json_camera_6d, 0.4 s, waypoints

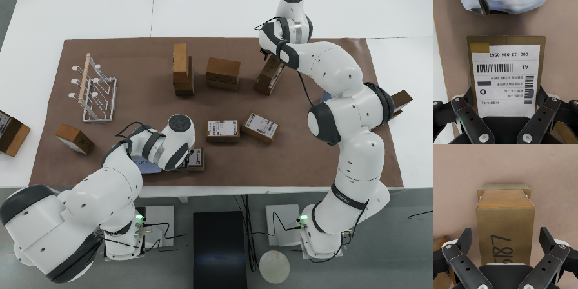R 265 -373 1248, 1 37 93, 87 45 -19, 88. L -130 61 1163, -4 37 93, 0 -93 37, 85. Camera 1135, -1 -37 -93
{"right": {"position": [0.265, -0.373, 1.248], "rotation": [0.490, -0.811, 0.319, 0.872, 0.451, -0.192], "gripper": 0.088}, "left": {"position": [-0.130, 0.061, 1.163], "rotation": [-0.999, -0.018, -0.033, 0.005, -0.930, 0.367], "gripper": 0.085}}

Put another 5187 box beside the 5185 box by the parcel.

{"right": {"position": [0.265, -0.374, 1.248], "rotation": [0.489, -0.811, 0.321, 0.872, 0.450, -0.192], "gripper": 0.016}, "left": {"position": [-0.131, 0.056, 1.149], "rotation": [-0.999, -0.029, -0.038, 0.013, -0.928, 0.373], "gripper": 0.088}}
